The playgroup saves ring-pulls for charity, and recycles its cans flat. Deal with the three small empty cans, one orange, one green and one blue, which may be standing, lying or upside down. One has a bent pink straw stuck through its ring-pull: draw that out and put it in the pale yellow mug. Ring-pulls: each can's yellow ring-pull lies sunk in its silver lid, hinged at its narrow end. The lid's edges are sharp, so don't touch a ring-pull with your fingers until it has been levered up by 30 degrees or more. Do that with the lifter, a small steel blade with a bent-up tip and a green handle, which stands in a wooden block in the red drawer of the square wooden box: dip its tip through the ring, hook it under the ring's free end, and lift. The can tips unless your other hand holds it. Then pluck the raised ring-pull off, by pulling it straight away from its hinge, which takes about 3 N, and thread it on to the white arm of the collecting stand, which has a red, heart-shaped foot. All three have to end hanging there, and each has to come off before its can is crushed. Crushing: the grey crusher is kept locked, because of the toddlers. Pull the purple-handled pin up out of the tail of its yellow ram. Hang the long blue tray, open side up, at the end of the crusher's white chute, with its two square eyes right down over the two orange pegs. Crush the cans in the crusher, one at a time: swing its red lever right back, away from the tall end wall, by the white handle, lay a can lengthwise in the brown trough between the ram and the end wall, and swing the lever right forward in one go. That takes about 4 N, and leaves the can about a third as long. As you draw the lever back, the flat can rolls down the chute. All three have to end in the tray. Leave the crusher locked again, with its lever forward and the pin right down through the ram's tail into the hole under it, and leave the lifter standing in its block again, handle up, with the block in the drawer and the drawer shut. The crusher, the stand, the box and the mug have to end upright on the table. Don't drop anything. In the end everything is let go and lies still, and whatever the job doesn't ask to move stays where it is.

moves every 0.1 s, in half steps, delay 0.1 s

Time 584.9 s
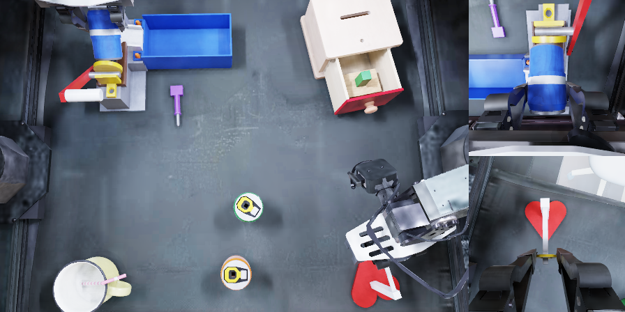C579 R563658239509594468405499470024 L440658341501600500400501498050

R511504475 L490546494
R507504478 L490542494
R500500500 L500500500500500500490
R500500500 L500500500
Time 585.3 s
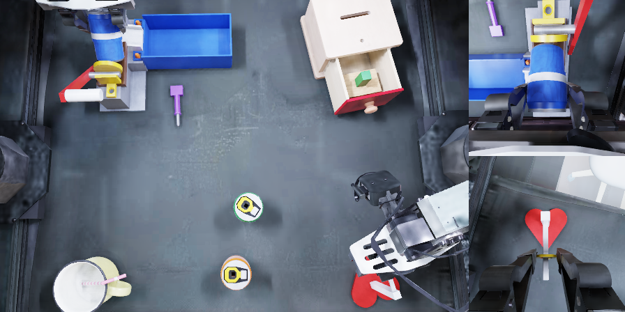C579 R564659236509594468405499470024 L440658341501600501400502498049

L498502498
L496504498
L498504498
R502500492 L498504498498500500515
